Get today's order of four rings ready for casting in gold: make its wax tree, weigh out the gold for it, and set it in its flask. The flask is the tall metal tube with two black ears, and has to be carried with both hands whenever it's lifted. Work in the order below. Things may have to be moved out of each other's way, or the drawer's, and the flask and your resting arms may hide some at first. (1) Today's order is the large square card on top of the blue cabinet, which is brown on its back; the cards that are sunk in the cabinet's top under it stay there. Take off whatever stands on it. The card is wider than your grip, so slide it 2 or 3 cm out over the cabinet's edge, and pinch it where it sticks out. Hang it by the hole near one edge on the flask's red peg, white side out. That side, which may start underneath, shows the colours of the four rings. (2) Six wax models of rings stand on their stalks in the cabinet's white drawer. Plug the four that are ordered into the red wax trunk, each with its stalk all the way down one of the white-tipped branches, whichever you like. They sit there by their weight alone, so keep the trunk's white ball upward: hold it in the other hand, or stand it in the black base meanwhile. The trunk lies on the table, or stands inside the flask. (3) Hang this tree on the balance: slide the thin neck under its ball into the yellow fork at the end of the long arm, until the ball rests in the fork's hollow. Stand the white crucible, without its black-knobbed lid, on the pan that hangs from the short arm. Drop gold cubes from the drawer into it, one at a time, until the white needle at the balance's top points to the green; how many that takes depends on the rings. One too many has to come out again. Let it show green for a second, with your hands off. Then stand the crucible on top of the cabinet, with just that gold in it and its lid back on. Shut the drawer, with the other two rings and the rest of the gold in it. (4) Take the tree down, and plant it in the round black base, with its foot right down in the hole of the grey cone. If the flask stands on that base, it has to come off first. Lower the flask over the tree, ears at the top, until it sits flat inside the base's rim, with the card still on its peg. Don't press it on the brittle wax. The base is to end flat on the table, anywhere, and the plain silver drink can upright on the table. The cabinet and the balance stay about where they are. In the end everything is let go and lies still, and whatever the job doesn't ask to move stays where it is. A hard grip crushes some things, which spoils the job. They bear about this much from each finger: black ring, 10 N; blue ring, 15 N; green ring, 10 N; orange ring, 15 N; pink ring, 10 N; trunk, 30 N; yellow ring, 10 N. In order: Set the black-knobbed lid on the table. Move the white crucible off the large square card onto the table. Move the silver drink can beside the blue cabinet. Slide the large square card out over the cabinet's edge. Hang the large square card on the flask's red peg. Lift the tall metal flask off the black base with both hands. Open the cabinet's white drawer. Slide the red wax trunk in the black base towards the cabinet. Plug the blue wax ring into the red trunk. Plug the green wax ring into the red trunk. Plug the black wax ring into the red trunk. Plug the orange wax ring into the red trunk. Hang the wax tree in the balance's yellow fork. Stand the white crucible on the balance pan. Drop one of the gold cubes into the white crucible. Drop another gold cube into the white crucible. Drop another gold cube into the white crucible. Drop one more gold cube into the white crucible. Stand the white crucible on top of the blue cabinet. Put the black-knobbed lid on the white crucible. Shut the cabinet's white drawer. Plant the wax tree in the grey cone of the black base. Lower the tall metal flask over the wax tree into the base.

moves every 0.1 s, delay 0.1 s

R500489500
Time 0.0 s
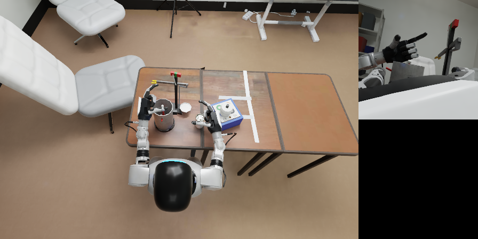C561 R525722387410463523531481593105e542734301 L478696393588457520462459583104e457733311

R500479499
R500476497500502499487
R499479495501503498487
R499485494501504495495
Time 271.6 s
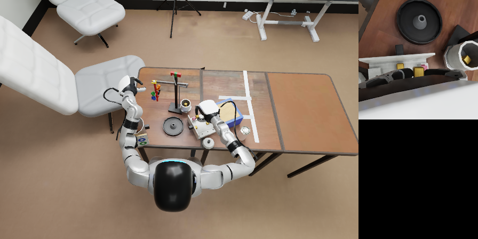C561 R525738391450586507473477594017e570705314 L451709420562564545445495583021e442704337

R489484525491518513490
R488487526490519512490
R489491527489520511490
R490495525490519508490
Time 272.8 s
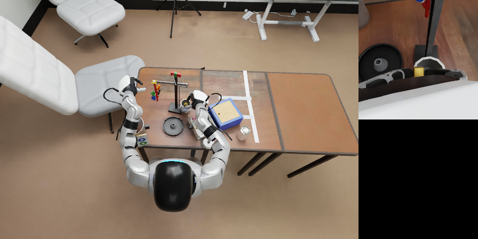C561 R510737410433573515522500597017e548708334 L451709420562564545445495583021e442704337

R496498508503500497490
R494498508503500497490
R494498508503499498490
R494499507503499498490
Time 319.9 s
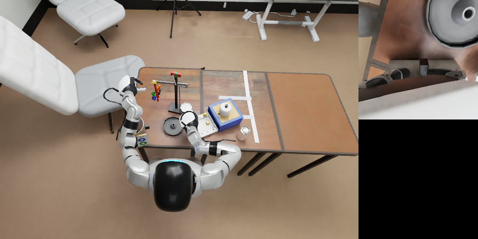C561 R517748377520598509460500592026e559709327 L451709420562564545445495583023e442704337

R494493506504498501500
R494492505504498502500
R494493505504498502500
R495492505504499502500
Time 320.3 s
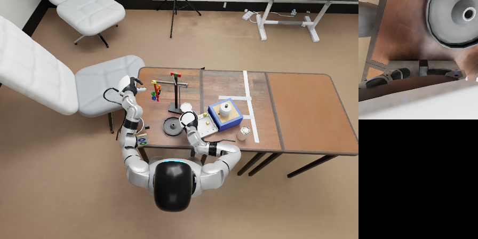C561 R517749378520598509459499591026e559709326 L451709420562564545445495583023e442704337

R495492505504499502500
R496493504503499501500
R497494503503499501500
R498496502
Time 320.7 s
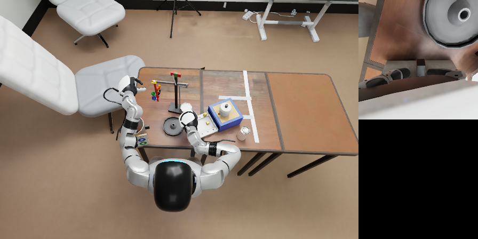C561 R516748378519598512459497591026e559709326 L451709420562564545445495583023e442704337

R498497501
hold
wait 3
R500507501
R500513501
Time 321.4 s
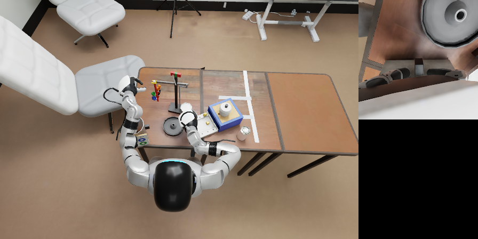C561 R516747379518597513458495591026e559710326 L451709420562564545445495583023e442704337

R502518502
R502520502499501499500
R502513501
R501508500
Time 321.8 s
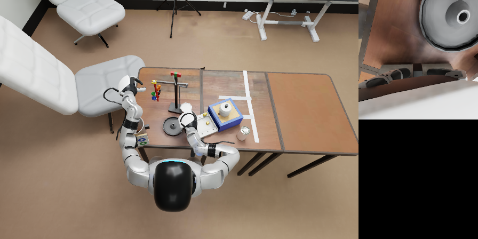C561 R516752380518597513459495591026e558712325 L451709420562564545445495583023e442704337

R502506499
R503508499
R503507498
R502506498
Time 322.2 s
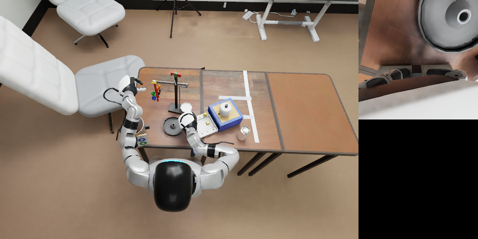C561 R516753380518597514459495591026e558712325 L451709420562564545445495583023e442704337

R502505498498500499475
R502505498498501499475
R501504498498500500493
R501504498499500500495
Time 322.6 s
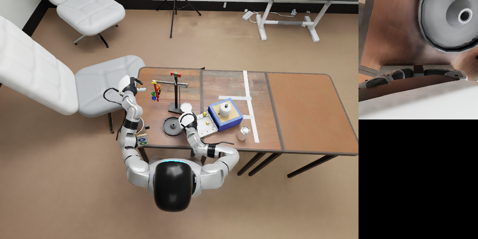C561 R516753380518597514459495591016e558713325 L451709420562564545445495583023e442704337

R501504498498500500495
R501503498499500500495
R501503498
R501503498
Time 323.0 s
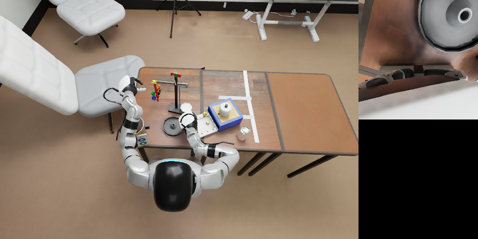C561 R516753380518597514459495591016e558713325 L451709420562564545445495583023e442704337

R505503500499500499490
R510502502499500498490
R515502505501500495490 L507505502499499499500
R520502507502501493490 L514511503497499499500
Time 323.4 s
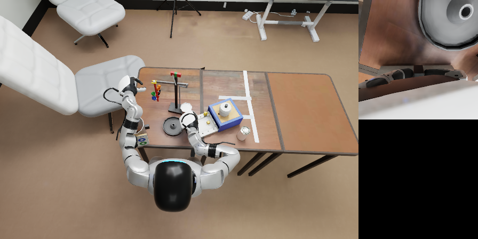C561 R518753381518597514458495591016e559712324 L452709420562564545445495583023e443704337

R524501510503501491490 L515514505496497500500
R528501511504501489490 L514513505496497501500
R529501512505501488490 L512511505497497501500
R530500512505501488490 L513510505
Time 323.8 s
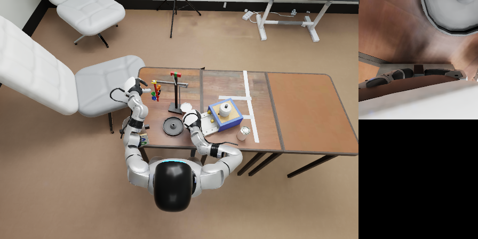C561 R524753384527595517458495591016e561710323 L458713421563565543444500583023e447704339

R530500512505501488490 L508505504
R530500512504501488490 L504502502
R530500512504501488490 L499499501
R529500512504501489490 L500498501
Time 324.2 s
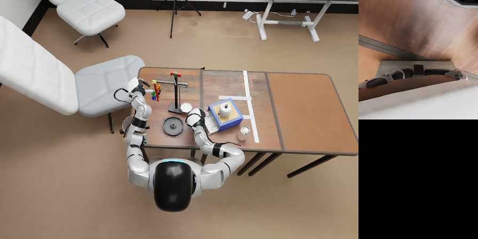C561 R533753388538590522457495590016e563709322 L460716422562566543443501582023e449704340

R522500508503501492490 L501498501
R520500507502501494490
R518500506502501495490
R516500506501501496490
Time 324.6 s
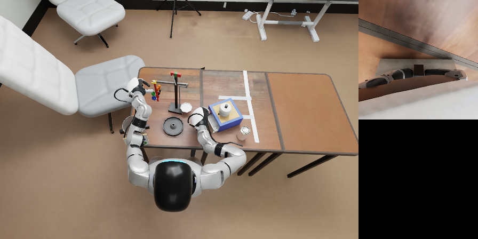C561 R539753390544586525457496590016e564708322 L460715422562566543443500582023e449704340

R515500505501501497490
R514500505
R513500505
R513500504
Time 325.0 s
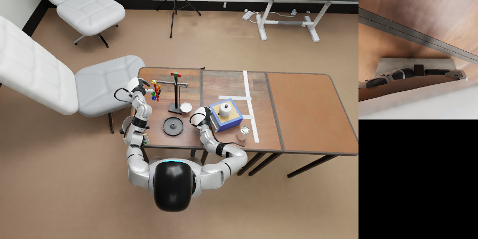C561 R543753392546585526457496590016e565707321 L460715422561566543443500582023e449704340

R512500504
R512500504
R510501503
R507501502
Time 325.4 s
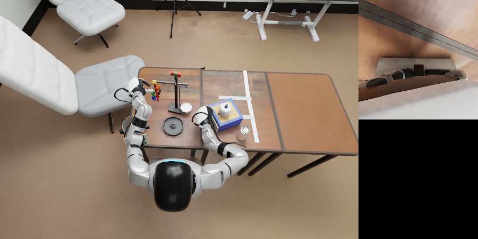C561 R545753393547584526457496590016e566707321 L460715422561566543443500582023e450704340

R505501501
R504500500
R504500500
R504500500
R504501500
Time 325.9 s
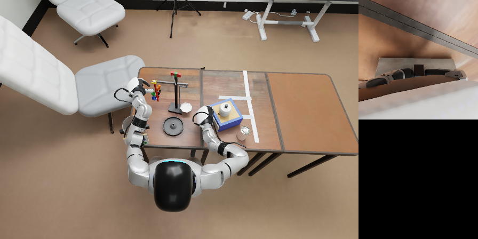C561 R546753393547584526457496590016e566706320 L460715422561566543443500582023e450704340

R503501500
R503500500
R502500499
R502501499
R502501499
hold
R502500500
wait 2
R501500500500500500521 L504501503
R500500500500500500521 L508502506501500499500
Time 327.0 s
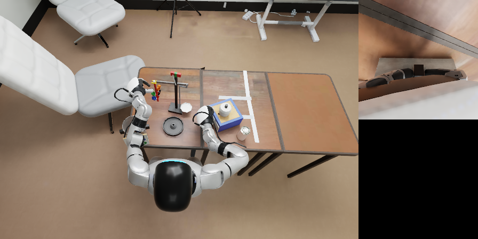C561 R546753393547584526457496590016e566706320 L460715422561566543443500582023e450704340

R497500499500500500512 L511504508
R490497499 L510504508501500498500
R487496498 L510502509
R484496498 L511503508501501498500
